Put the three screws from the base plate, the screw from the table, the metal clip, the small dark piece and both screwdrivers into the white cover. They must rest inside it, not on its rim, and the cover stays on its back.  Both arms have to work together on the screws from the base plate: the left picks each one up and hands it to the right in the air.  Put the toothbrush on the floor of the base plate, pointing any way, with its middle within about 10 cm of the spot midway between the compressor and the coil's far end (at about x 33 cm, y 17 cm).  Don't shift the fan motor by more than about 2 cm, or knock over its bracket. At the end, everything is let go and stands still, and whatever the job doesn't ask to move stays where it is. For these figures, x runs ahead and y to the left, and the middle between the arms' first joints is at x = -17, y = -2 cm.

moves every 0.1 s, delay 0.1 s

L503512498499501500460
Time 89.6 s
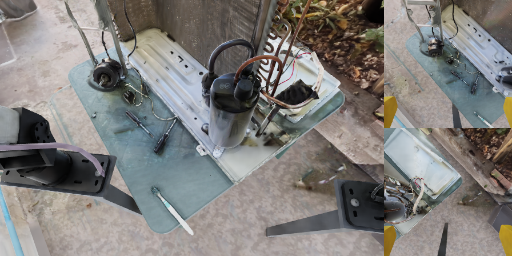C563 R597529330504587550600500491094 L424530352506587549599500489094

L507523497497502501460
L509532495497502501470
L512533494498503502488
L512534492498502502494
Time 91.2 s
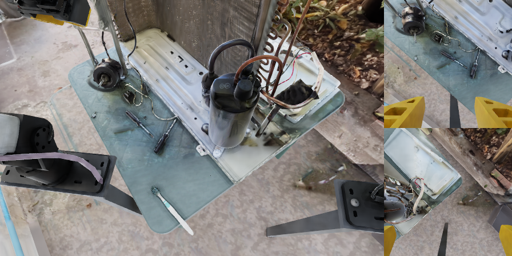C563 R597529330504587550600500491094 L436574344507594532597501477043

L509527495
L509529495497501502500
L510532496497501502500
L511540494495501502500
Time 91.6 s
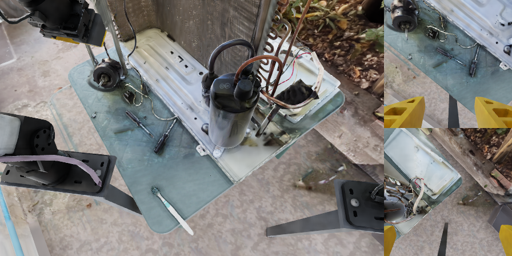C563 R597529330504587550600500491094 L439585342507595529597501474043

L508530494496501502500
L509530494497501502500
L511532496498501502500
L512539493496502503500
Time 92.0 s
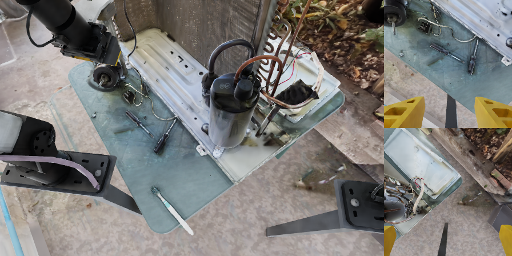C563 R597529330504587550600500491094 L442596340507597525596501471043

L508531492496501503500
L508530493496501503500
L510532495497501502500
L511539492496501502500
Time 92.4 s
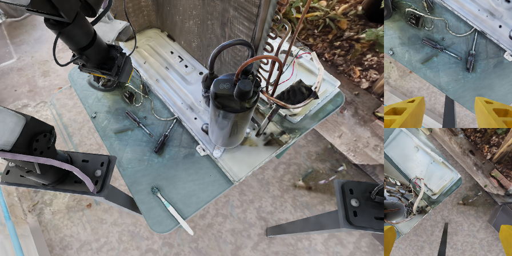C563 R597529330504587550600500491094 L446609338506598520595501468043

L507531491496501502500
L508530491496501503500
L511533494497501502500
L512539491496502502500
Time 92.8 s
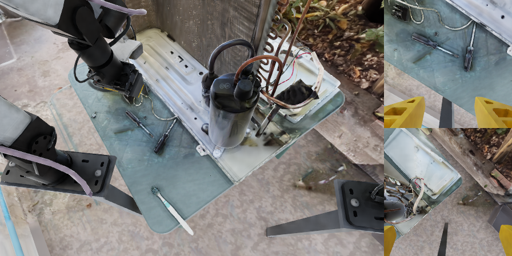C563 R597529330504587550600500491094 L450620336505599516594501465043

L507531490496501503500
L508530490496501503500
L511533493497501502500
L512539491496502502500
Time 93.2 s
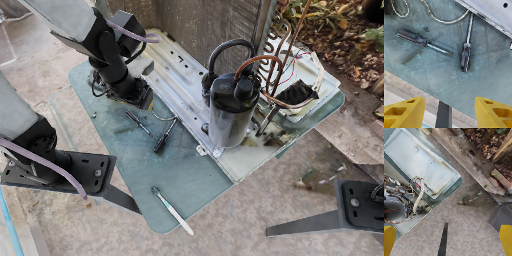C563 R597529330504587550600500491094 L453632332503599510593501462043

L509529493496501502500
L512528495497501501500
L517531501499501500500
L520538500498502500500
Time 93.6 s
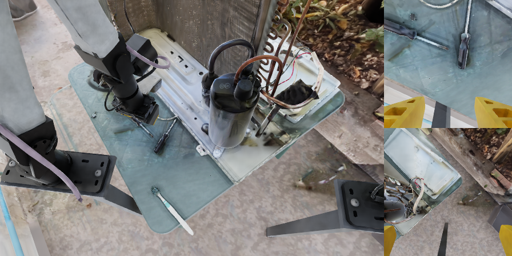C563 R597529330504587550600500491094 L454642328500600505592502460043

L515529499
L514529500498501499500
L514530503499501499500
L514532502
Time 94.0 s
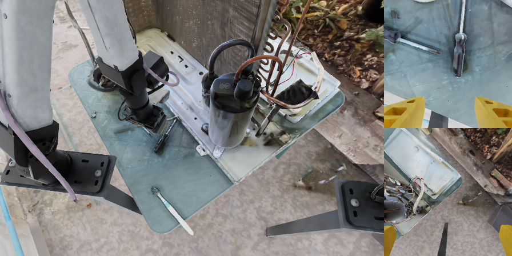C563 R597529330504587550600500491094 L456653327498600501591502458043

L512528500499501499500
L511522501
L510518503
L509515504
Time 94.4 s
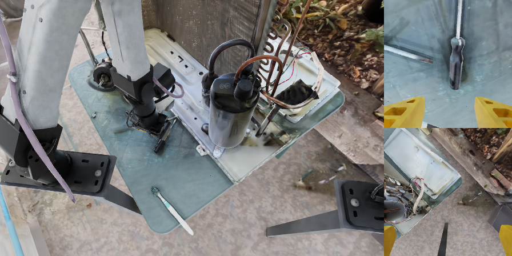C563 R597529330504587550600500491094 L458661326497600500590502457043

L508513503
L508512503
L508512503
L508512503
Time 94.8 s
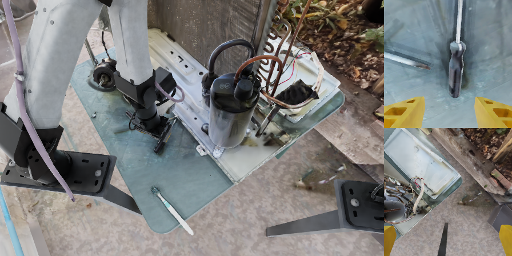C563 R597529330504587550600500491094 L458665326497600500590502457043

L507512503
L507509503
L507506503
L508504503
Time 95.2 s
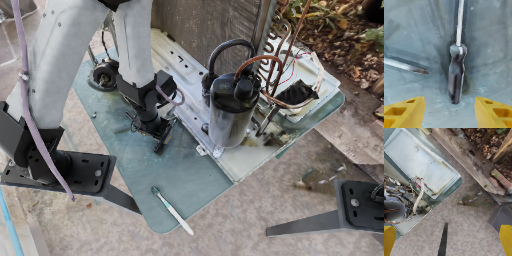C563 R597529330504587550600500491094 L458668326497600500590502457043

L508503504
L508503503
L508503503
L506503502
L503502500
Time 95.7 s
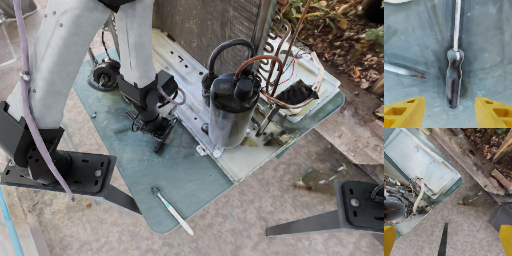C563 R597529330504587550600500491094 L459668327498600500590502457043

hold
hold
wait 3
L503508504499502500500
L506515507499503500500
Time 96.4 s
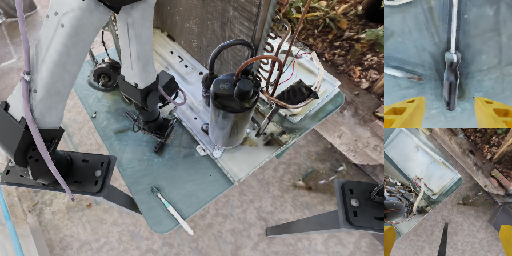C563 R597529330504587550600500491094 L460669327499600500590501457043

L505515507500504500500
L501513502499504501500
L499512500499503501500
L500512501500503501500
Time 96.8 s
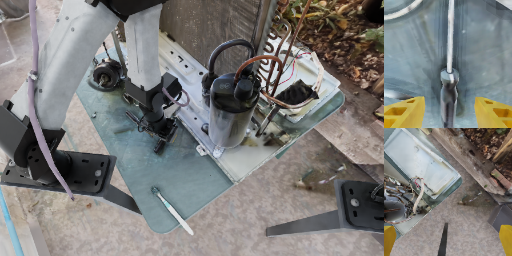C563 R597529330504587550600500491094 L462674329499600500590501456043

L500510501
L501509502500503500500
L500506502
L500506502
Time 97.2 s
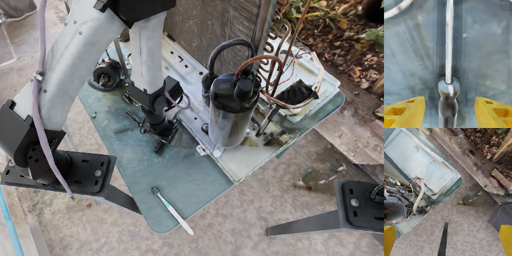C563 R597529330504587550600500491094 L462677329499600500590501456043

L499507501
L499507501
L499504500
hold
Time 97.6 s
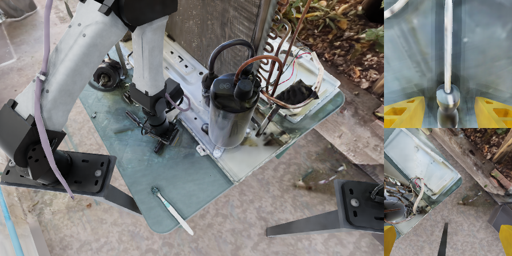C563 R597529330504587550600500491094 L462680329499600500589501455043

hold
hold
hold
hold
hold
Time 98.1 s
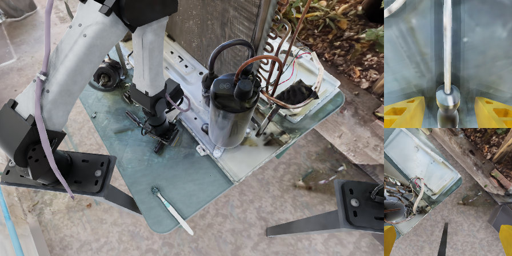C563 R597529330504587550600500491094 L462680329499600500589501454043

hold
L499500501500500500460
L499500501500500500460
L499500501500500500483
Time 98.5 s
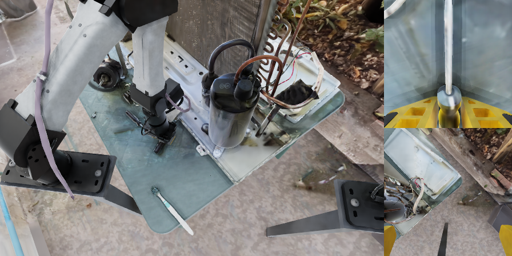C563 R597529330504587550600500491094 L462680330499600500588501453017

L499500500500500500484
L500500500500499500484
L500500500500499500484
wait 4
R494503500501499502460 L501498502
R487505500502497504460 L503497504501500500490
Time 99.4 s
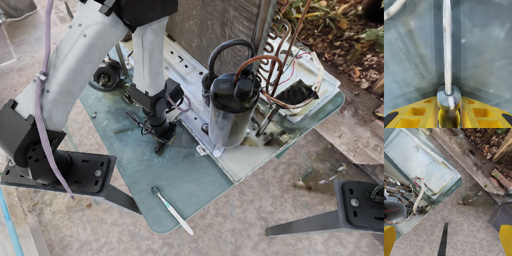C563 R597529330504587549600500491072 L462680330499600500588501453017

R475508499505495507470 L505495506502500499490
R464506498509492510487 L507493509503500498490
R456507497510491513494 L506481509502499498490
R454507497510491514500 L505469507
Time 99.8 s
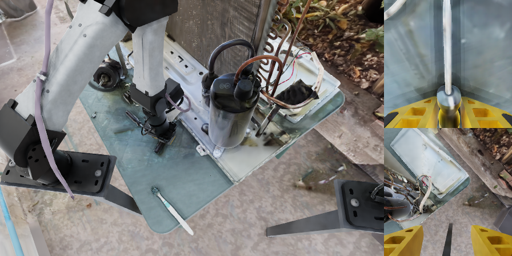C563 R591534329497585552600505497042 L462680330499600500588501453017

R457508497508493514500 L506456507503500497490
R463507497506494513500 L508449507503500497490
R467505497506495512500 L508448506503500496490
R475501498505497510500 L506461505502500497490
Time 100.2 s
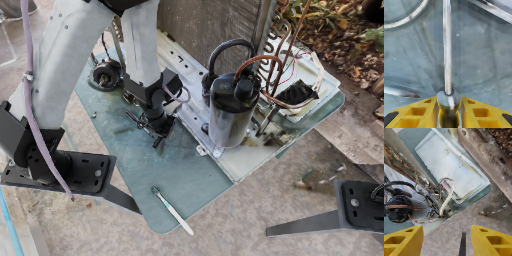C563 R580538328484580557599516506042 L463668331501600502588500453017

R475502497504496509500 L508462503503500493490
R473502498505496510500 L508460501503500489490
R470505497505495510500 L510452500504500486490
R477502497504496509500 L512462505504500488490
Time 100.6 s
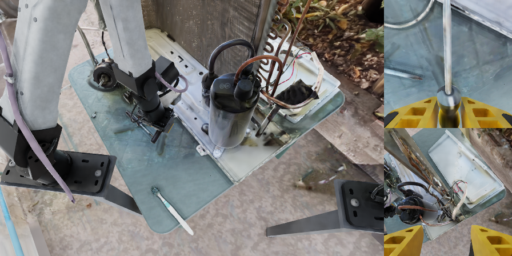C563 R573541328475576560597522512042 L464657330507600504588495453017

R476502497504496509500 L514462506504500487490
R474503497505496510500 L514460503504501485490
R469506495504495511500 L514453503505500483490
R477502495503496509500 L513464504504501487490
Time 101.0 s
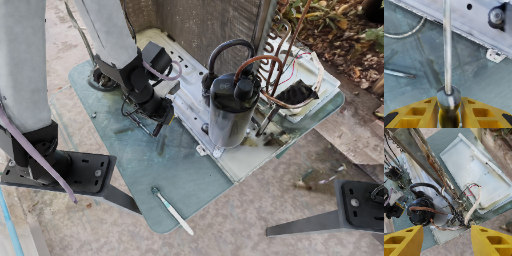C563 R566544328467571562594528518042 L468645331520598508588486454017

R478502496503496509500 L514464503504501487490
R475503497504496509500 L513462499504501486490
R471506494504495510500 L515454499505501483490
R479503494502496509500 L512465500503500487490
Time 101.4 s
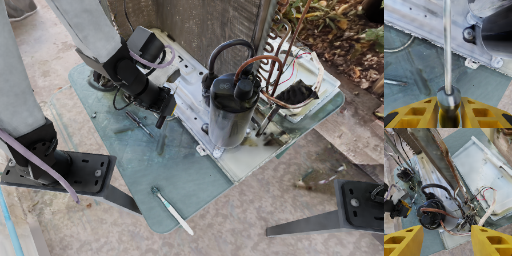C563 R559546327460566563591533524042 L473634332534593513584476452017

R480503495502497509500 L512466498502500487490
R477502496503496510500 L512464495501499487490
R473505494503494510500 L514456495502499484490
R480503494502496508500 L512466498502499487490
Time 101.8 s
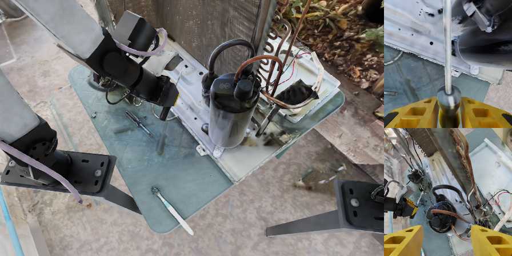C563 R553549326453561564588538529042 L477623333546587517580467450017

R480503494502496508500 L512468495501500487490
R478503495503495509500 L512467492500500487490
R474505494503494510500 L516458493502500484490
R481504494501496508500 L513467494501500487490
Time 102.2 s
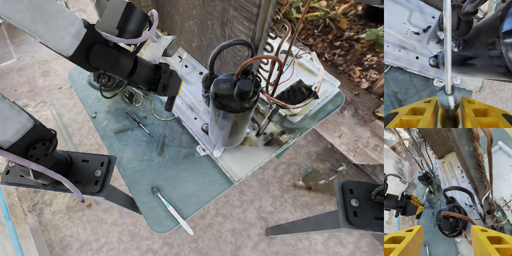C563 R547552325446555564584542535042 L482612334558579522575459449017

R480504493501496508500 L513469492501500488490
R478503494503496509500 L515468490501500487490
R475506493503495510500 L520459490502501484490
R484505494501497507500 L516468491502501487490
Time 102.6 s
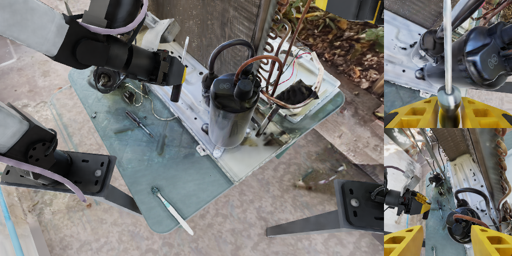C563 R540554324438548562578546542042 L486602334567570525570451448017

R484505494500497507500 L516468491501501487490
R480503495503496508500 L517466490501501486490
R476506494503495509500 L521459490503501483490
R484506495501497507500 L516469490502501487490
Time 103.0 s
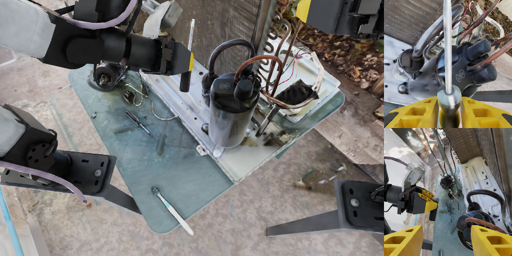C563 R534557323431541560572550548042 L492592334576558528563444446017

R484507495500498507500 L515471489500501488490
R481506495501497508500 L517469489501501487490
R477509493502496508500 L521460489503501484490
R485510495499498505500 L514470491502501488490
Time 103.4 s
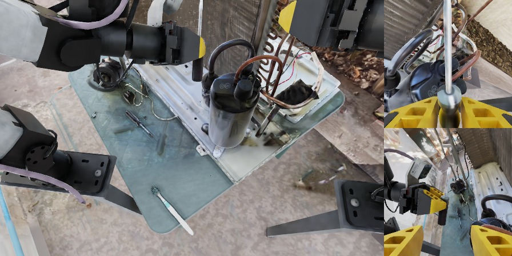C563 R527558321424530558564553556042 L499580332585544529552437442017

R486510496499498505500 L513472492501500489490
R485506497501498506500 L514471493502499489490
R483507496501497506500 L516468493503499488490
R486509495499498505500 L514469496503498489490
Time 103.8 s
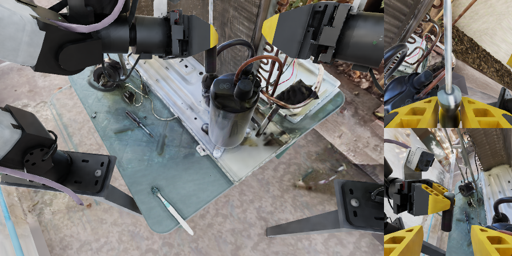C563 R522561320421525556559554559042 L504574330589535528545433441017

R489507496499498504500 L511472498502498491490
R491505497499499504500 L509475499502498492490
R492501498500499504500 L509474500503498492490
R493502498500499503500 L509474501504498492490
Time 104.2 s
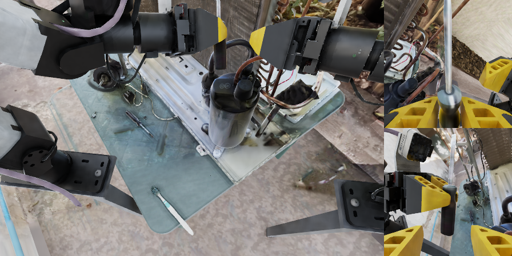C563 R519564319419523554556556561042 L507570328591529528540430441017

R493502498 L508476501504498493490
R493502497499499503500 L508476502503498493490
R494501498 L508477502503498494490
R494501498500500503500 L509476501503498494490
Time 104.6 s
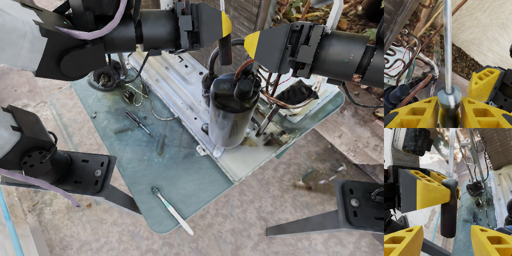C563 R517565319418521553554556562042 L509567328592524529538429440017

R496500498 L507479502503498495490
R497500498 L505482502503498495490
R498499499 L504483503503499496490
R498497499 L504485502503499497490
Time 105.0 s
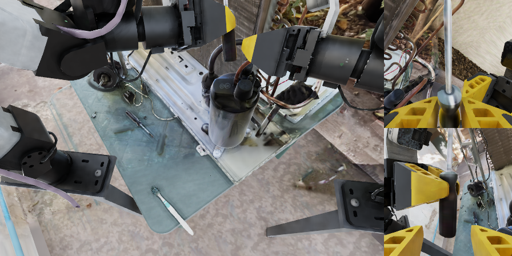C563 R516566319417520553554556563042 L510565328593522530536429440017

R498497499 L503486502503499497490
R498497499 L503487502503499497490
R499497500 L503489501502499497490
L502491501
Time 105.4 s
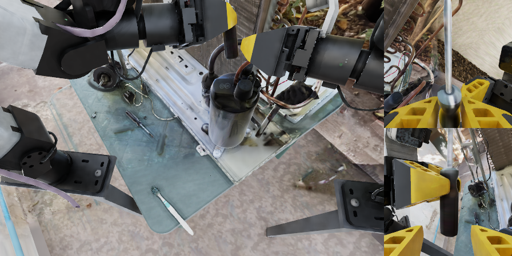C563 R516565319417520553553557562042 L510563328593521531536429439017

L501493501
L500495500
L500496500
L500497499
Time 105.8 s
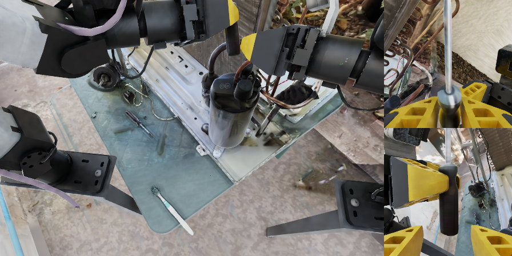C563 R516565319417519553553558562042 L511562329593519531536429439017

L500497499
L500499499
hold
hold
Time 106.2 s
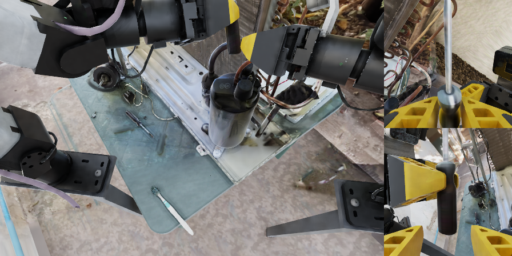C563 R516565319417519553553558562042 L511561329593518532535429438017

hold
R494501503
R490502506
R489504507
R490499509
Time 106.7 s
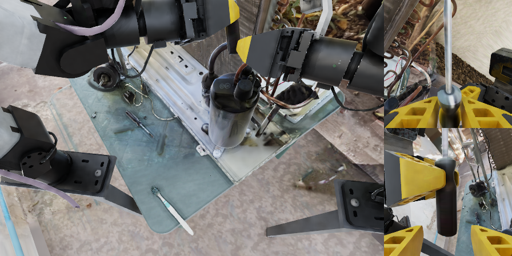C563 R514568319417521552553558562042 L511561329593518531535429438017

R490493510
R489489511
R489488511
R491488509
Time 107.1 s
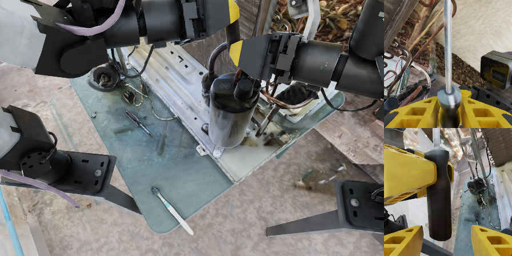C563 R512569320417522552554558562042 L511561329593518531535429438017

R491489509
R491488509
R492488509
R494488507
